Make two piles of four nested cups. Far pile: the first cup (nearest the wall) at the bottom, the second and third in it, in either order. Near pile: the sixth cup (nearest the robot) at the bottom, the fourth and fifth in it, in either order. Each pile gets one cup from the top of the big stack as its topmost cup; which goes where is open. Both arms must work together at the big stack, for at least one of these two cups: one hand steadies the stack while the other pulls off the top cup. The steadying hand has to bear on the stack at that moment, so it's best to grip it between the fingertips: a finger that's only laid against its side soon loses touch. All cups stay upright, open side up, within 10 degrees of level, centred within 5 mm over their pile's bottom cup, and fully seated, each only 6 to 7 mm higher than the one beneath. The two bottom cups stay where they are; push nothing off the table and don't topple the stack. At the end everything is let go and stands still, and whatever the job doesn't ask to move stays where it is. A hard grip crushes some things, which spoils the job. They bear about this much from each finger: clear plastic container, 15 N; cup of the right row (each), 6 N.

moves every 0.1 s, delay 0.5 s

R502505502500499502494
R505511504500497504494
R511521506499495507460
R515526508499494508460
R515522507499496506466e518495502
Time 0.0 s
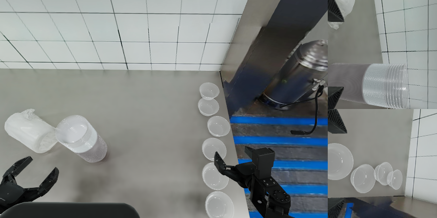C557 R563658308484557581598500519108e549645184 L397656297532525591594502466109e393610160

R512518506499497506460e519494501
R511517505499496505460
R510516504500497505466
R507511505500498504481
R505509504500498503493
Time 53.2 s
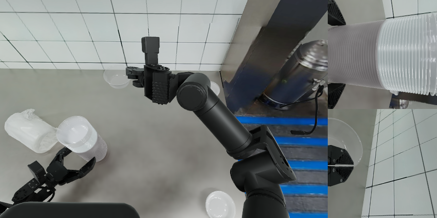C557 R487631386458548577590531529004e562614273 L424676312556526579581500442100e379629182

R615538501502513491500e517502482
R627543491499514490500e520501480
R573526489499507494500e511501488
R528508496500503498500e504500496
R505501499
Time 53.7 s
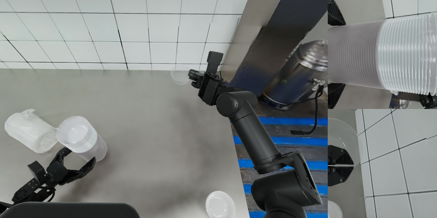C557 R541653400484549586597524504004e573616263 L424676312556526579581500442100e379629182

hold
hold
hold
R501506500499500501500
R500512500499500503500
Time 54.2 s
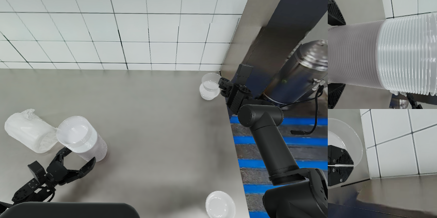C557 R576665397501550587599515491004e578617258 L424676312556526579581500442100e379629182

R499522501498501505500
R499530501497500506500
R499529500498500504500
R501522500
R498515500
R498513499
R499506500500500501513
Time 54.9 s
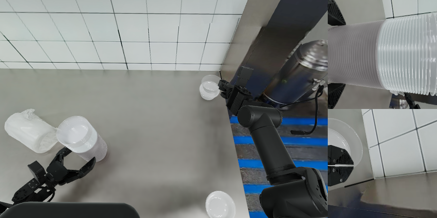C557 R576673398497552585597521491004e576618259 L424676312556526579581500442100e379629182

R499503499500500501514
R499501500500500500511
hold
hold
hold
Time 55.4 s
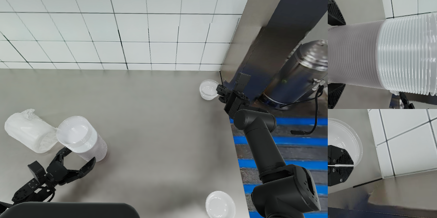C557 R576679398497552585597522490007e573620261 L424676312556526579581500442100e379629182

hold
R500490500
R500480500
R502473501
R502473501
R501483501
R501493500
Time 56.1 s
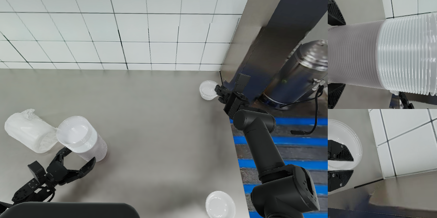C557 R576678397497553585597522490017e574619261 L424676312556526579581500442100e379629182

hold
hold
hold
hold
hold
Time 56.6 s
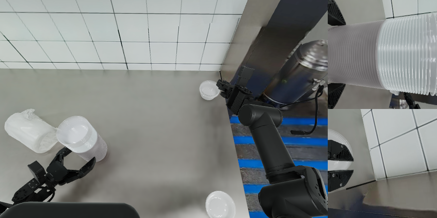C557 R576669398497552585597522490017e576617260 L424676312556526579581500442100e379629182

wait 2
R496498501e500499501
R484492503500498501500e500499501
R466483504502495502500e500498502
R448473505503492502500e500498502
R434469502503490502500e499497503
R421463497503488503500e499497503
R409461488503486503500e499496503
R402459478503484502500e500496503
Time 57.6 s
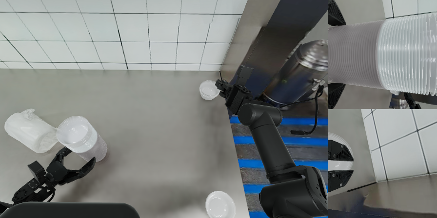C557 R570666398494552585597524492017e576617260 L424676312556526579581500442100e379629182

R397461465502482501500e500496504
R397463453502481501500e500495504
R400466441501480501500e500495503
R406471430500479499500e500495503
R414474422501479498500e500495504
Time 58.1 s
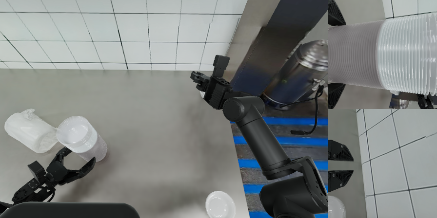C557 R529649394473547584595528514017e576615261 L424676312556526579581500442100e379629182

R424478416501480498500e500496503
R436484412500480497500e500496502
R448488414500481496500e500496503
R460491421501483496500e501496502
R470494429501485497500e501497501
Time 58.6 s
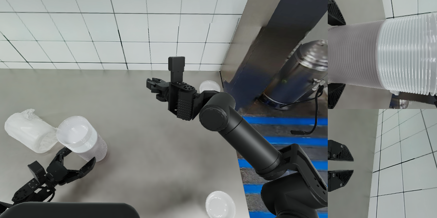C557 R480632362446547570584529546017e576613263 L424676312556526579581500442100e379629182

R480497441501488497500e501497501
R488498457501491498500e501498501
R493499475501495499500e500499501
R498500491e500499501
R499500497
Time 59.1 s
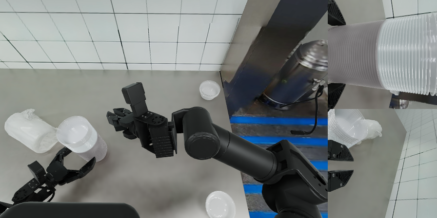C557 R454627317429551549566524571017e576612264 L424676312556526579581500442100e379629182

hold
hold
hold
R494500505
R488500510
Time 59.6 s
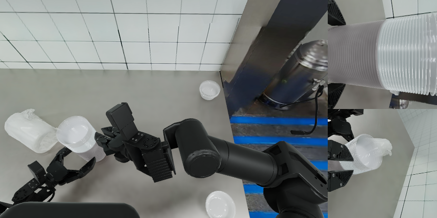C557 R451626308427551545562523575018e575611265 L424676312556526579581500442100e379629182

R479500516
R473500521
R479500516
R479500516
R474502520
R480501514
R486505509
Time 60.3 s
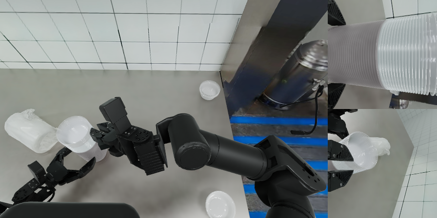C557 R443627315427551545562523575018e569612270 L424676312556526579581500442100e379629182

R487509510
R489510507
R493508504
R496504502
R498502500
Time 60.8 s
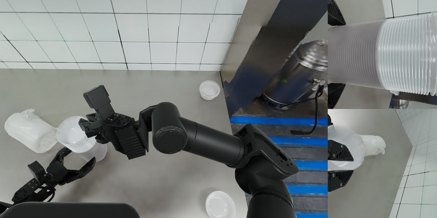C557 R434628322427551545562522575018e560612275 L424676312556526579581500442100e379629182

R499501499500500500488
R499501499500500500488
R499501500500500500492
R499500500
hold
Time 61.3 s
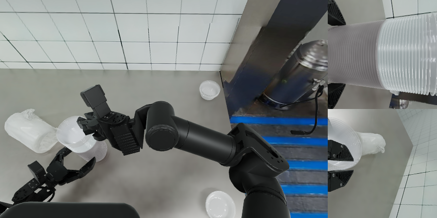C557 R432630324427551545562522575016e557613276 L424676312556526579581500442100e379629182

hold
hold
R500496500
R500491500
R500476500
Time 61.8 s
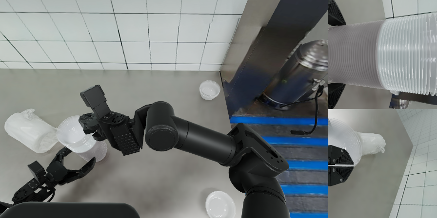C557 R432631324427551545562522575004e557612277 L424676312556526579581500442100e379629182

R500463501
R499463503
R500470503
R500484502
R500493502
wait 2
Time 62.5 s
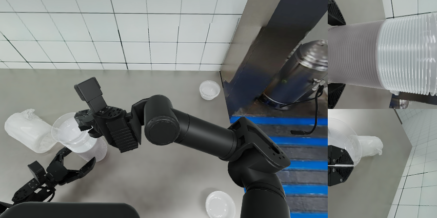C557 R432620323427552545562523575004e556609279 L424676312556526579581500442100e379629182

R506499497 L500500500500500500514
R512499495 L500500500500500500508
R524500491500502500500 L500500500500500500507
R532501487500504500500
R525501490
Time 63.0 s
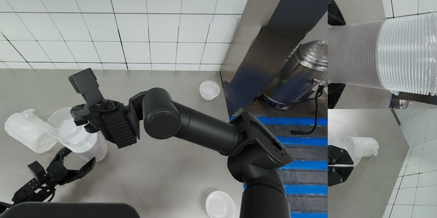C557 R432616324427551545562523575004e557606280 L424676312556526579581500442100e379629182

R525502490500502500500 L499500498
R530503487500503500500 L498500497
R534504486500504500500 L497500496
R523503490 L497499497
R523505491500502500500 L495499494
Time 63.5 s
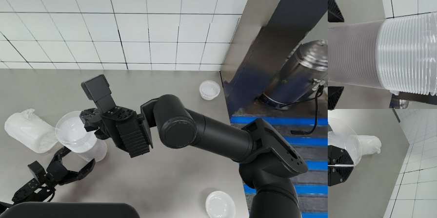C557 R442617319429552547564522573004e565607275 L424676312556526579581500442108e379629182

R529508488500503500500 L494498491
R534511487500504500500 L492498490
R522508491 L495498493
R522510491500503500500 L493498491
R527512488500504500500 L491497487
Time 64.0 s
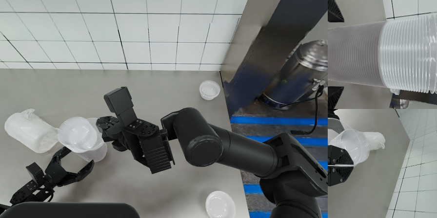C557 R455618313430551550567522571004e577608265 L423676310556526578581500442108e379627181

R532517486499504499500 L488498485
R522512490 L492499490
R523512490500503499500 L493499492
R527513488500503500500 L493498491
R532518486499504499500 L492499489
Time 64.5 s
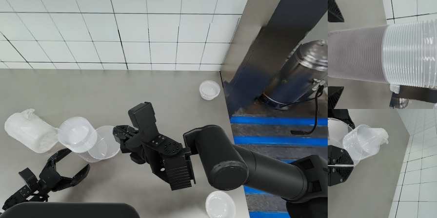C557 R469624307433551554571522567004e588607251 L419675305556526578581500442108e379624177

R523513490500503499500 L494500492
R522514488499503499500 L495501495
R528515487499503500500 L496500496
R533519484499504499500 L496500496
R524517487498503498500 L497501497
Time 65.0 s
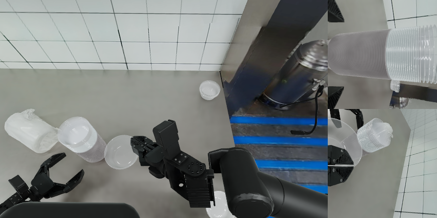C557 R482630302436551558575522563004e599598233 L416673300557526578581500441108e379620174

R522517486498502499500 L498501499
R527514487500503500500 L498501499
R533521482497505498500
R523516487497503499500
R522514487498503499500
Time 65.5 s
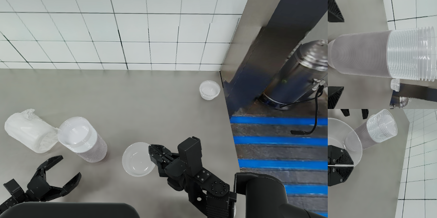C557 R494636297439551561578522559004e604579217 L414673298556526578581500442108e379618172

R529515487500504499500
R533519484498505499500
R525515488498504499500
R524513489499503500500
R528514487499504500500
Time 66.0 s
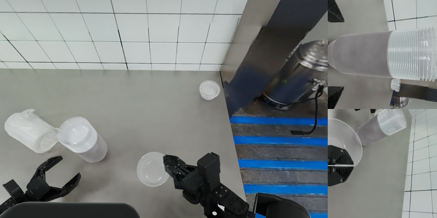C557 R506641291442550565581521555004e603563210 L414673298556526578581500442108e379618172

R534519484498505499500
R523513488499503499500
R524513489499503499500
R528513488500504500500
R534517484499505499500
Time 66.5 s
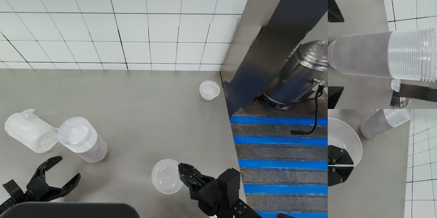C557 R521648285447550568584521549004e601555206 L414674298556526579581500442108e379618172

R523512488498503499500e500498503
R523512489499503499500e500500503
R527513488500503500500
R531517484499504500500
R522512489499503500500
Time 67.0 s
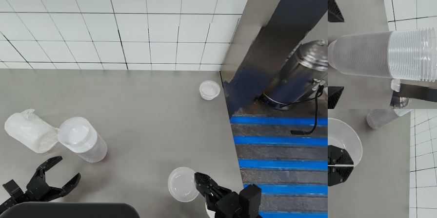C557 R533654279451550571587521545004e600554205 L414674298556526579581500442108e379618172

R521511488499502500500
R527511487500503500500
R531515485499503499500
R521511489
R518509491500502500500
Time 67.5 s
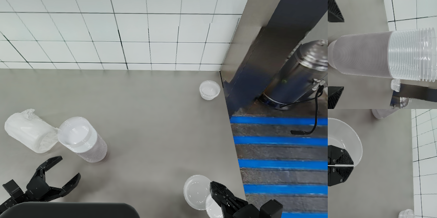C557 R545659274455551573589521540004e600555205 L414674298556526579581500442108e379618172

R517507492
R516508492
R513506494
R510505495
R508503496
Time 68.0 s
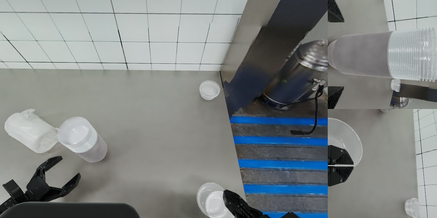C557 R558664268458551575591521536004e601558205 L414674298556526579581500442108e379618172

R507502497
R506503497
R506503497
R506502497
R506502497
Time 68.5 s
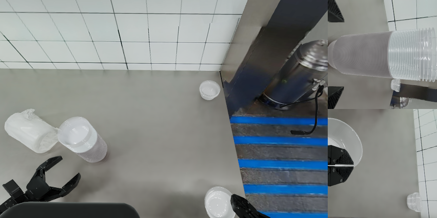C557 R563667265458551575591521536004e602560205 L414674298556526579581500442108e379618172

R504502498
R501501499
hold
hold
hold
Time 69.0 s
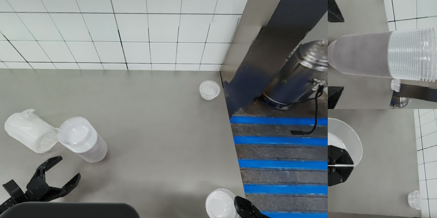C557 R566667264458551575591521536004e602561205 L414674298556526579581500442108e379618172

R500508500
R500516500499501500500
R500523501
R500526501499500501500
R500521501
R500513500
R501506501501500500514
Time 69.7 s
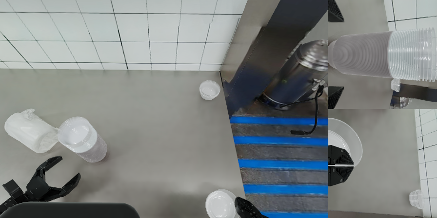C557 R566671264459551575591521535004e603564205 L414674298556526579581500442108e379618172

R501502501501500500514
R500500501500500500510
hold
hold
hold
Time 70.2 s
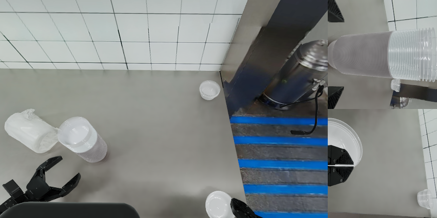C557 R566680264458552575591522535007e604572206 L414674298556526579581500442108e379618172

hold
R501495501
R501491500
R503484494500500500508
R504478488500500500508
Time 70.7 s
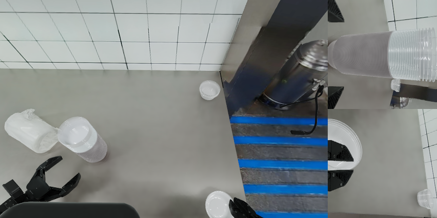C557 R566680264458552575591522535017e604571206 L414674298556526579581500442108e379618172

R508479478499500499540
R510481471499500500540
R507490477499500500537
R504498486499500500519
R502498493500500500508
R501499492
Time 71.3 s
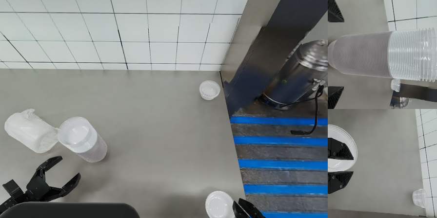C557 R568671260459551575591522535032e603566205 L414674298556526579581500442108e379618172

R501499492
R501500495
R500500497
hold
hold
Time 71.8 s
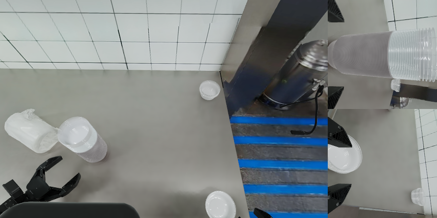C557 R571667253459551575591522535069e602562204 L414674298556526579581500442108e379618172

hold
hold
hold
hold
hold
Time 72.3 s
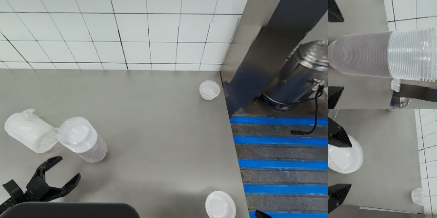C557 R571667253459551575591522535069e602562204 L414674298556526579581500442108e379618172

hold
hold
hold
hold
hold
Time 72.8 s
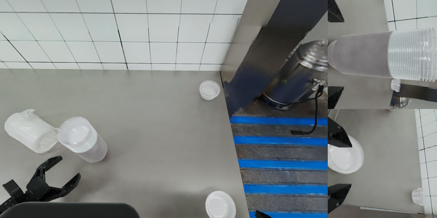C557 R571667252459551575591522535069e602562204 L414674298556526579581500442108e379618172

hold
hold
hold
hold
hold
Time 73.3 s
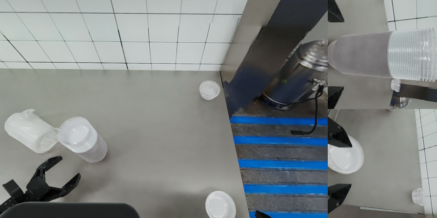C557 R571667252459551575591522535069e602562204 L414674298556526579581500442108e379618172

done
